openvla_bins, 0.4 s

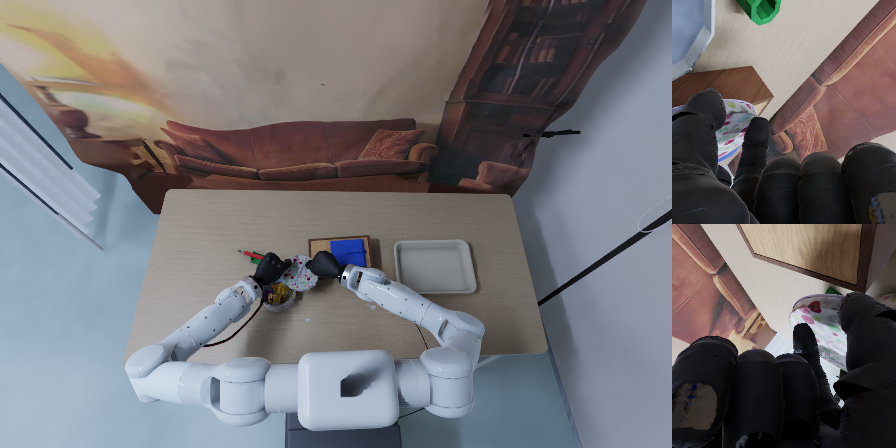R -69 154 1391, -43 34 84, 71 69 9, 32, tips 5 -128 190, 5 -168 193, -6 -135 119, 4 -134 105, 26 -135 103. L -196 159 1389, 38 22 90, 49 -87 1, 31, tips 14 132 192, 18 174 189, -2 143 106, 14 142 90, 39 133 86. Camera 1410, 0 -50 -87

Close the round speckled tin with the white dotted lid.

90 145 120 128 125 124 99 128 128 128 128 128 128 128 128 128 128 128 128 128 128 128 90 146 119 128 125 126 90 128 128 128 128 128 128 128 128 128 128 128 128 128 128 128
